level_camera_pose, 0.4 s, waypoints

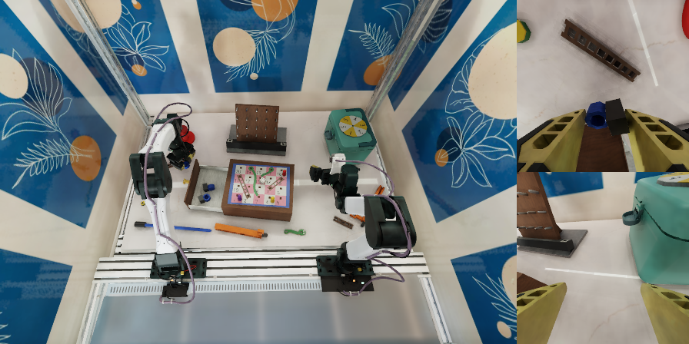R 270 883 532, -21 42 88, 98 13 17, 93. L -327 919 578, 3 100 0, 50 -2 86, 49. Camera 973, -1 87 50, 100 1 0
R567721383479542588598513517093 L418730394503600500550498586049

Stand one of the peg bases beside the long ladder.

R567721383478542588598513517093 L416736394500600499552501586007
